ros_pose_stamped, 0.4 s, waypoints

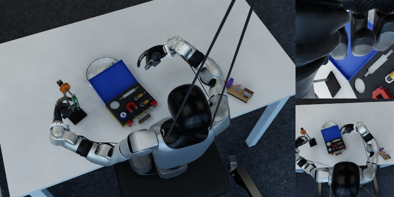R 335 39 233, -45 89 -2, 75 37 -54, 43, tips -38 67 132, -37 123 131, -32 75 77, -47 78 73, -57 80 60. L 284 336 181, 40 -92 -1, 91 40 -7, 15, tips 14 81 129, 12 110 128, 14 82 77, 29 84 75, 42 84 66. Camera -418 243 1305, 49 -14 -86, -28 -96 0
right_pose: {position: {x: 0.3348, y: 0.0386, z: 0.2329}, orientation: {x: -0.529, y: -0.478, z: -0.184, w: 0.677}}
right_gripper: {position: 0.0427}
right_thumb: {thumb_x: -0.0382, thumb_y: 0.0672, thumb_z: 0.1320}
right_index: {index_x: -0.0367, index_y: 0.1234, index_z: 0.1306}
right_middle: {middle_x: -0.0325, middle_y: 0.0751, middle_z: 0.0773}
right_ring: {ring_x: -0.0472, ring_y: 0.0779, ring_z: 0.0730}
right_little: {little_x: -0.0569, little_y: 0.0805, little_z: 0.0597}
left_pose: {position: {x: 0.2844, y: 0.3358, z: 0.1813}, orientation: {x: 0.370, y: 0.608, z: -0.405, w: 0.574}}
left_gripper: {position: 0.0152}
left_thumb: {thumb_x: 0.0143, thumb_y: 0.0814, thumb_z: 0.1292}
left_index: {index_x: 0.0120, index_y: 0.1101, index_z: 0.1281}
left_middle: {middle_x: 0.0139, middle_y: 0.0818, middle_z: 0.0766}
left_ring: {ring_x: 0.0291, ring_y: 0.0839, ring_z: 0.0747}
left_little: {little_x: 0.0424, little_y: 0.0844, little_z: 0.0662}

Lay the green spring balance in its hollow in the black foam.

right_pose: {position: {x: 0.3351, y: 0.0385, z: 0.2329}, orientation: {x: -0.529, y: -0.477, z: -0.185, w: 0.677}}
right_gripper: {position: 0.0451}
right_index: {index_x: -0.0368, index_y: 0.1229, index_z: 0.1305}
left_pose: {position: {x: 0.2714, y: 0.3297, z: 0.1850}, orientation: {x: 0.369, y: 0.602, z: -0.402, w: 0.582}}
left_gripper: {position: 0.0000}
left_index: {index_x: 0.0120, index_y: 0.1099, index_z: 0.1280}
